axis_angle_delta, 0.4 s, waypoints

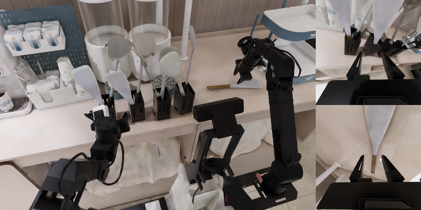R 480 -400 66, 31 -4 -95, -95 9 -31, 49. L 305 207 169, 92 -29 -27, -19 -92 34, 50. Camera -203 197 769, 65 -18 -74, -26 -96 0

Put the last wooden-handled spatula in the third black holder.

right position: 0.1 0.4 -1.4; rotation: 0.96 0.06 0.28 10.7; gripper: 4.0
left position: 0.0 0.0 0.0; rotation: 0.87 -0.26 -0.42 0.1
